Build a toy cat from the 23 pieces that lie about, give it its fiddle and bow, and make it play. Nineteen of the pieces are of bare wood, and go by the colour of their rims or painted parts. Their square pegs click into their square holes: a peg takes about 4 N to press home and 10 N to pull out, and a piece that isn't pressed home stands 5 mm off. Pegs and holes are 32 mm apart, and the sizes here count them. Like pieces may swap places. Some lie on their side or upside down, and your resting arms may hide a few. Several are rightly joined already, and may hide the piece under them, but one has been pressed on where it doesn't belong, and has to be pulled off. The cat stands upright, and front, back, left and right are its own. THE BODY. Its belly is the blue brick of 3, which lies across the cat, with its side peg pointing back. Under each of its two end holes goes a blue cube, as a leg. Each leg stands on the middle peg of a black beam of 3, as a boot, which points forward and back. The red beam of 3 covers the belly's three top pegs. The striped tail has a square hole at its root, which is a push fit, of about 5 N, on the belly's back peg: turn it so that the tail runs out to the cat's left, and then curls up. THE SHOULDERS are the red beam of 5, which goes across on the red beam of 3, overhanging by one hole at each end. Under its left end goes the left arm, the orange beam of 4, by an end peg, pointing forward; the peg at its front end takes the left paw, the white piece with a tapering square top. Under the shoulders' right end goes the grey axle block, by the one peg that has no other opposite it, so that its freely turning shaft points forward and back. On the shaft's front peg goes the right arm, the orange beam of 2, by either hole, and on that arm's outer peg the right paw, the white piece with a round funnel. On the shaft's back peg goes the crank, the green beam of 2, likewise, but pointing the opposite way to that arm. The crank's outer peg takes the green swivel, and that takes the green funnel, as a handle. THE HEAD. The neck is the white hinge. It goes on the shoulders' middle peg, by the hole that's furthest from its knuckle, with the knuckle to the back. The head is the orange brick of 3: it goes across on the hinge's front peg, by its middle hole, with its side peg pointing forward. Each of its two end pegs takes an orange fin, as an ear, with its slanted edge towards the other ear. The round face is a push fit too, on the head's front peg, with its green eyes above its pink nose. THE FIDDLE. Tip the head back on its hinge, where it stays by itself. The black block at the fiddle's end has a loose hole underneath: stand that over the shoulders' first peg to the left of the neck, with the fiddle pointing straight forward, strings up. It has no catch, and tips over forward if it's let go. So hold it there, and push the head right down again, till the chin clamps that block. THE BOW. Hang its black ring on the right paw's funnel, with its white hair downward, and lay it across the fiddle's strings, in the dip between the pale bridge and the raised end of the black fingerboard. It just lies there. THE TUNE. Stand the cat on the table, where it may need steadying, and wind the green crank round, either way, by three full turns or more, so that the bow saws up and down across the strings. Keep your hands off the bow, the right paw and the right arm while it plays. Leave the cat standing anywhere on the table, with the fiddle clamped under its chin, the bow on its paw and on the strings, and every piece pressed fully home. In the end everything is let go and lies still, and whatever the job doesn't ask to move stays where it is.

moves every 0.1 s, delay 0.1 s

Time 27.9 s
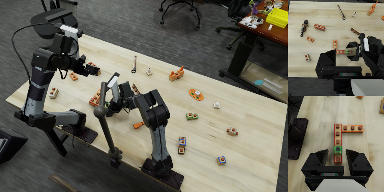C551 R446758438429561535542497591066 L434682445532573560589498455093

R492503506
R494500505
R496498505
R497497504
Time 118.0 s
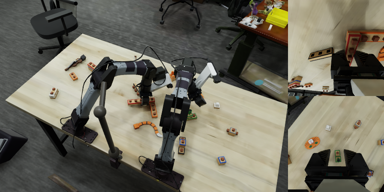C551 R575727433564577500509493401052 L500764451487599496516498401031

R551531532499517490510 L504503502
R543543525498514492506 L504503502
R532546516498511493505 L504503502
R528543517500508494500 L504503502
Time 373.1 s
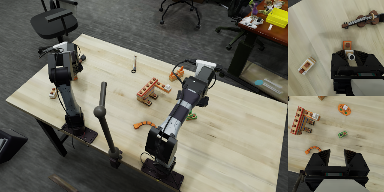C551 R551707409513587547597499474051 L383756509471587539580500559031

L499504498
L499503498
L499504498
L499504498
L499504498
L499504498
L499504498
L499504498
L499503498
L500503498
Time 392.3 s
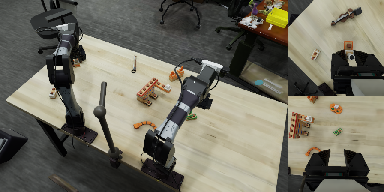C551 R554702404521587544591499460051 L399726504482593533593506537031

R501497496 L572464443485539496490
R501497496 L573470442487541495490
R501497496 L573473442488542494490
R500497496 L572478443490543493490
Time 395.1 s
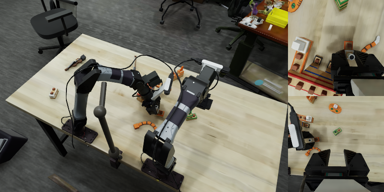C551 R554701403522587544591498458051 L522754428545589489475501403031

L506498494498503496490
L506496494498502496490
L505496494498502497490
L504496494498502497490
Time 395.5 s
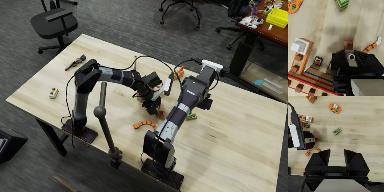C551 R554701403522587544591498458051 L522755429546588489474502403031

L504496494498502497490
L504496494498502497490
L503496493498502498490
L503495494498502498490
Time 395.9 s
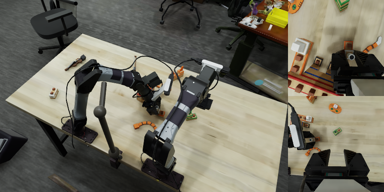C551 R554701403522587544591498458051 L522755428546588489474502403031

L503495493497502498490
L503495494498502498490
L503495494498502498490
L503495494498502498490
L503495493497502498490
L503495494498502498490
L503495494498502498490
L503496494498502498490
L503495494498502498490
L503495494498502498490
L503496494498502498490
L503495494498502498490
L503495494498502498490
L503495494498502498490
L503496494498502498490
L503495494498502498490
L503496495498502498490
L503496496498502498490
L503496496
L503496497
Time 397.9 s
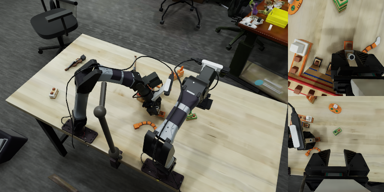C551 R554701403522587544591498458051 L523755428547588488473501404031

L503496497
L502496498
L502496498
L502496498
L502496498
L502496498
L502497498
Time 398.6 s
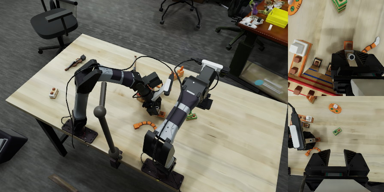C551 R554701403522587544591498458051 L523755427547587487473500404031

L502497499
L502497500
L502497500
L502497500
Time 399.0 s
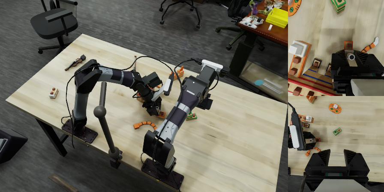C551 R554701403522587544591498458051 L523755427547587486472500404031

L502497501
L502497501
L502497501
L502497500
L502497500
L502497501
L502498501
L501500501
L502502501500499499490
L502506501499499500490
L501509501
L500512500
L500512499
L499511499
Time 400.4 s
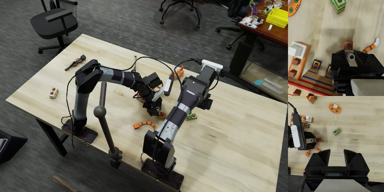C551 R554701403522587544591498458051 L523756427547587486472500404031

L499510500
L499508500
L499507500
L498507499
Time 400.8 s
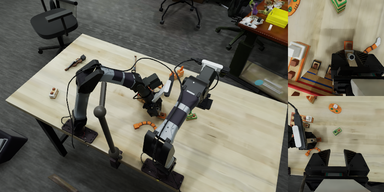C551 R554701403522587544591498458051 L524757427548587486472500404031

L498507499
L498506499
L498506500
L498506500
L498506499
L498506499
L498506499
L498506500
L498506499
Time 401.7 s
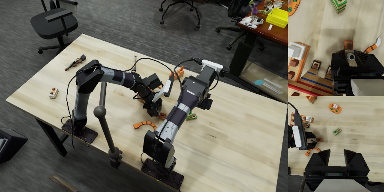C551 R554701403522587544591498458051 L524758427548587486472500404031

L498505499
L499504499
L498503500
L498503500
L498503500
L499504500
L499503499
L499503499
L499503500
L499503500
L499503500
L499503499
L499503499
R500491500 L499503500499499500521
R500482500 L499502500499499500521
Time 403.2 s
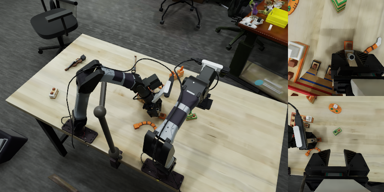C551 R554701403522587544591498458051 L523759427547587486472499404032

R500476500 L496493501499499501519
R500478499 L493485501
R498491497497500502500 L485473500498494505500
R498500496496500503500 L481459500497489507500
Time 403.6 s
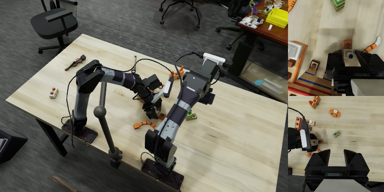C551 R555691404524585547591497458051 L521759426544588484472497404051

R497507496496500503500 L474456494496479513500
R498506498497500502500 L466462489497472519500
R499504500 L457477483498467525500
R500504501 L449488479499465530500
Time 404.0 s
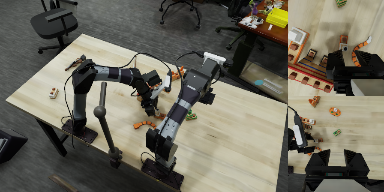C551 R554692403523586545591497458051 L517750424538592487489490401051

R500504501 L446491482501464530500
R500503501 L446487486504464528500
R500504501 L448487488507469523500
R500504501 L450488488508475520500
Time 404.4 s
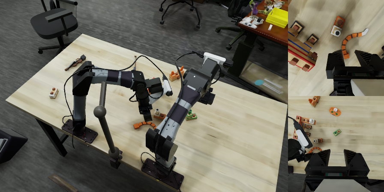C551 R554692403523586545591497458051 L504750414511599492523490403051

R500503501 L460494494507482514500
R500504501 L470500501507487509500
R500504501 L478506506506491505500
R500503501 L484508508506494503500
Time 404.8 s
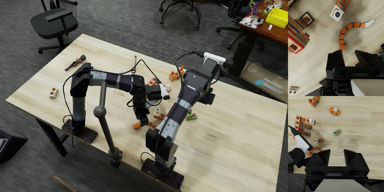C551 R554692403523586545591497458051 L496752410500600495535496406051

R500503501 L491504509505496501500
R500503501 L495500509505497499500
R500503501 L496497509505498499500
R500503501 L494496508505498500500
